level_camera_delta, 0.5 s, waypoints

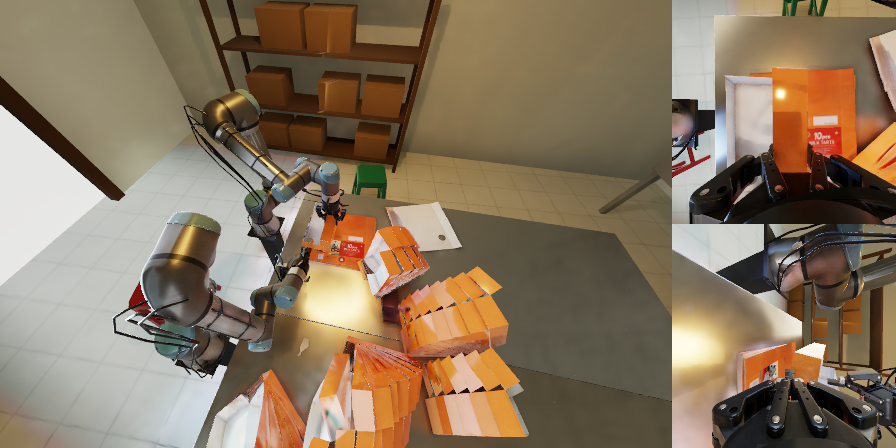R -125 904 535, 17 42 89, 8 -91 41, 0. L -20 840 654, 1 100 0, 98 -1 -20, 51. Camera 1016, 0 79 61, 100 0 0

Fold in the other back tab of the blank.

R512490482499500500499 L488510518500500500460
